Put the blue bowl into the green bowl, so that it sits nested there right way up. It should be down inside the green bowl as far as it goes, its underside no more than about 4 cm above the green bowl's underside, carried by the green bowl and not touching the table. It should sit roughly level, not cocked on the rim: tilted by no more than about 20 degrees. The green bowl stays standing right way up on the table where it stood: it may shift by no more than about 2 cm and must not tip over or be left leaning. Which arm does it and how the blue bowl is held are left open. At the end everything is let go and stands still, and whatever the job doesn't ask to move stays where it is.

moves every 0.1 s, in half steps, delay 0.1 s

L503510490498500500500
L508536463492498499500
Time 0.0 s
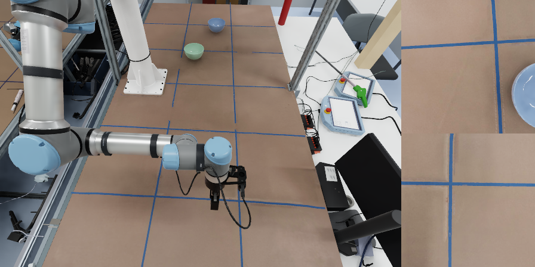C555 R515706318499599490495489401087 L530697744501600505491505401087

L513570426482496498500
L509602389472496499500
L496622364466494503500
L482620361464494506500
L474600382471496507500
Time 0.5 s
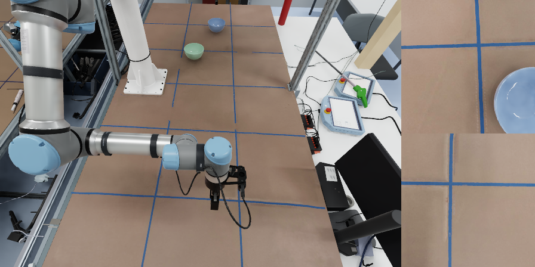C555 R515706318499599490495489401087 L532708732502600495493495400087

L476568418479496506500
L483540449488498505500
L489522473494500503500
L495510486
L497506494
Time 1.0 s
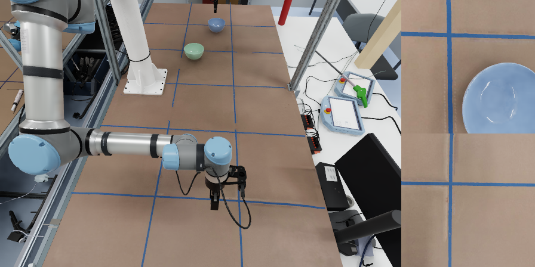C555 R515706318499599490495489401087 L529718720500599485495485401087

L498502496
hold
hold
hold
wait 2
L509506505500500500460
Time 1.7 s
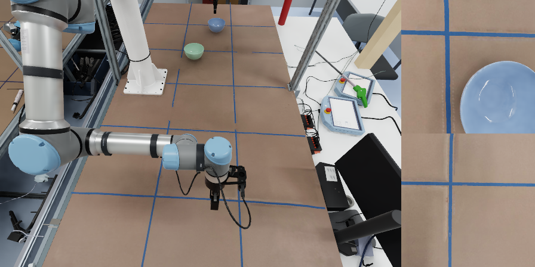C555 R515706318499599490495489401087 L528718719499599485495485401087

L517514508500500500460
L521524512500500500460
L525530514
L521526512500500500460
L519528510500500500474
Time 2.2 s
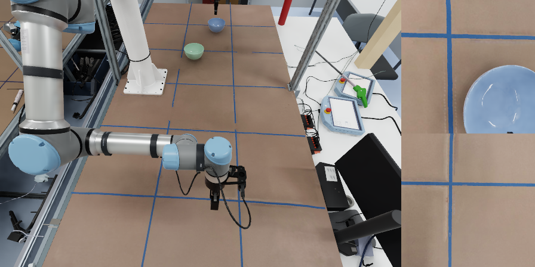C555 R515706318499599490495489401087 L530721720499599485495485401058

L517528508500500500489
L515526507500500500493
L511528505
L508528503
L506528501
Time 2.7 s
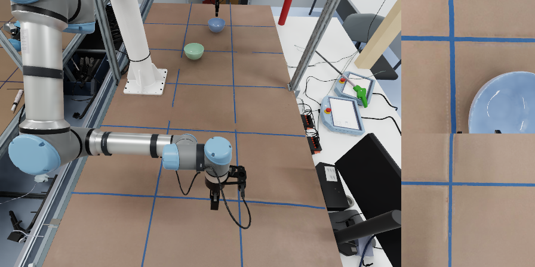C555 R515706318499599490495489401087 L533725722499599484495484401040

L506524499
L504522500
L504520498
L502520498
L502520498
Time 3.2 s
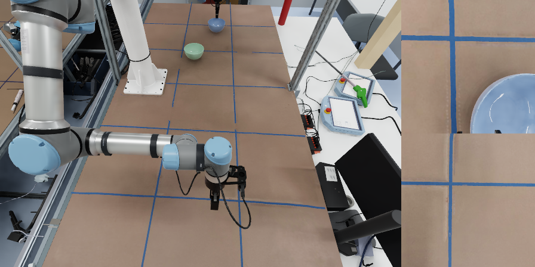C555 R515706318499599490495489401087 L533728721499599484495484401040

L502518498
L502514500
L502514500
L502512500
L502512500
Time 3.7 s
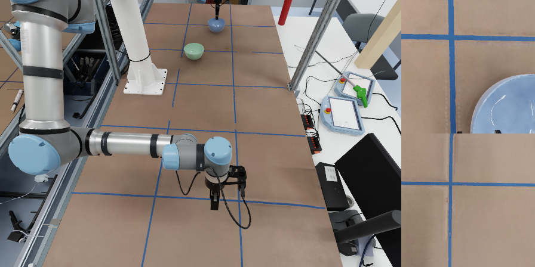C555 R515706318499599490495489401087 L533730721499599484495484401040

L502512500
L502512500
L502510500
L500510500
L500510500
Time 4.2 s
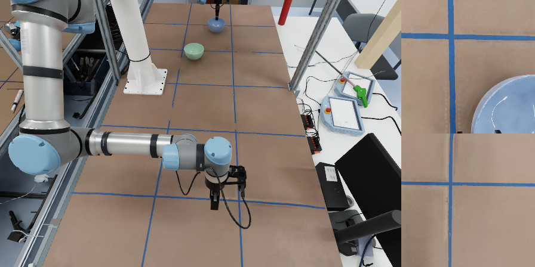C555 R515706318499599490495489401087 L533732721499599484495484401040

L500510500
L502510500
L502508500
L502508500500498500482
L502508500500498500482
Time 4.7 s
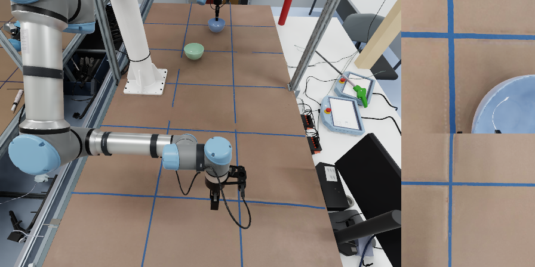C555 R515706318499599490495489401087 L533733721499599484495484401040

L502508500500500500482
L502508500
L502506500500500500467
L502504500500500500478
L500504500500500500478
